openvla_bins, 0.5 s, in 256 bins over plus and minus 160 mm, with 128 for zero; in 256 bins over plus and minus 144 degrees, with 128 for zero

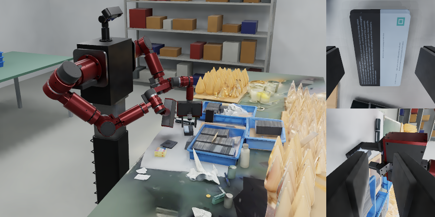R 60 38 1952, 28 12 95, 14 -99 9, 21. L 156 99 2105, -1 94 33, -100 -1 0, 67. Camera 869, 0 -94 -34

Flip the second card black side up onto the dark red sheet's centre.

128 128 128 128 128 128 65 128 137 131 128 128 128 222
